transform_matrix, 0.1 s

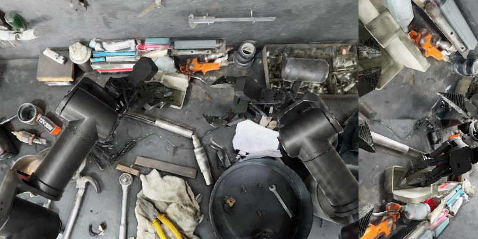R 490 -35 82, 25 75 -62, 95 -32 0, 87. L 525 71 44, 24 -60 -76, -84 -52 14, 24. Camera 231 50 990, 22 -1 -98, -4 -100 0
right matrix: 0.194 0.948 0.251 0.490 0.585 -0.318 0.746 -0.035 0.787 0.002 -0.617 0.082; gripper: 0.087
left matrix: 0.479 -0.843 0.245 0.525 -0.604 -0.519 -0.605 0.071 0.637 0.142 -0.758 0.044; gripper: 0.024

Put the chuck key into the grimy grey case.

right matrix: 0.194 0.948 0.252 0.491 0.586 -0.318 0.745 -0.035 0.787 0.003 -0.617 0.082
left matrix: 0.476 -0.844 0.246 0.521 -0.606 -0.518 -0.603 0.082 0.637 0.138 -0.758 0.059
